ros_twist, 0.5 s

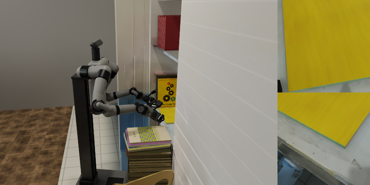R 469 -73 82, 44 72 -54, 78 -60 -17, 88. L 443 200 55, 86 -3 -51, 7 -98 17, 89. Camera 523 -1743 883, -12 93 -34, 99 12 0

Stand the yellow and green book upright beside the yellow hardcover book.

right_twist: {linear: {x: 0.030, y: 0.076, z: -0.066}, angular: {x: -0.16, y: 0.13, z: -0.08}}
right_gripper: {position: 0.090}
left_twist: {linear: {x: 0.000, y: 0.000, z: -0.001}, angular: {x: 0.00, y: 0.00, z: 0.00}}
left_gripper: {position: 0.090}
